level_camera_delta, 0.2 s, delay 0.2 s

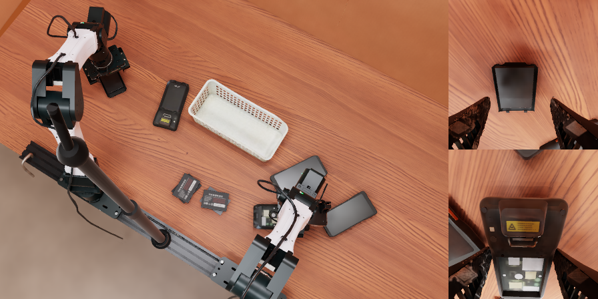R 175 1359 209, 0 100 4, -1 4 -100, 70. L -331 1348 630, 2 100 3, 90 -3 44, 76. Camera 1394, 0 96 28, 100 0 0

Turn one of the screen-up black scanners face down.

R501519490494501501479 L494514495497498502499
